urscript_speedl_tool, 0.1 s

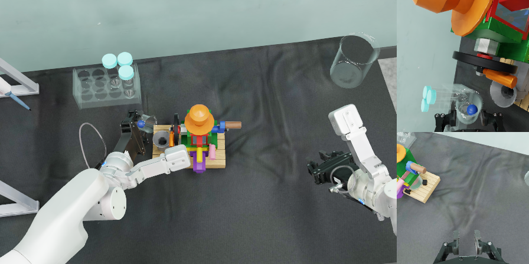R 240 909 384, -32 71 63, 89 -1 46, 24. L -129 982 502, 21 44 87, 25 84 -48, 36. Camera 1083, 0 90 44, 100 0 0

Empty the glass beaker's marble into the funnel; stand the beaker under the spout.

speedl(in_tool([0.000, 0.000, 0.000, 0.00, 0.00, 0.00]), a=5) # right
rq_move(167) # right
speedl(in_tool([0.020, 0.012, -0.012, 0.31, -0.15, 0.55]), a=5) # left
rq_move(255) # left
